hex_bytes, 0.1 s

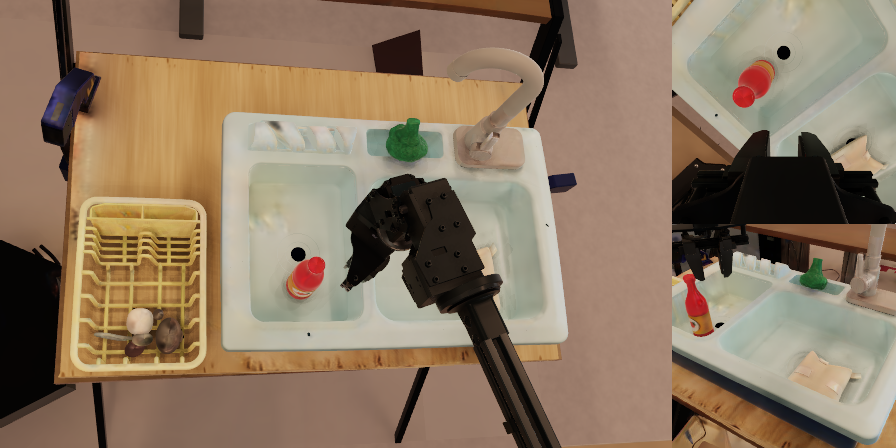R 173 619 158, 0 100 -2, 62 2 79, 21. Camera 780, 21 93 29, 98 -22 0

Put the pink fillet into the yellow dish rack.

77A87C8328057F67EEA3D
